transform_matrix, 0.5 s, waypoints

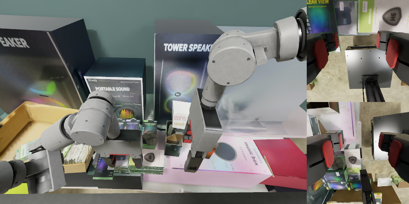R 407 -162 259, 0 0 -100, -99 13 0, 106. L 415 120 138, 9 -1 -100, -9 -100 0, 106. Base. Camera 133 1 803, 74 -2 -67, -1 -100 2
right matrix: -0.126 -0.992 -0.002 0.407 -0.992 0.126 -0.001 -0.162 0.001 0.002 -1.000 0.259; gripper: 0.106
left matrix: 0.991 -0.089 0.095 0.415 -0.089 -0.996 -0.006 0.120 0.095 -0.002 -0.995 0.138; gripper: 0.106
base: 0.000 0.000 0.000

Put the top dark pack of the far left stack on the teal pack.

right matrix: -0.126 -0.992 -0.002 0.406 -0.992 0.126 0.000 -0.162 0.000 0.002 -1.000 0.258
left matrix: 0.992 -0.090 0.094 0.415 -0.090 -0.996 -0.006 0.120 0.094 -0.002 -0.996 0.138
base: -0.010 0.016 0.000
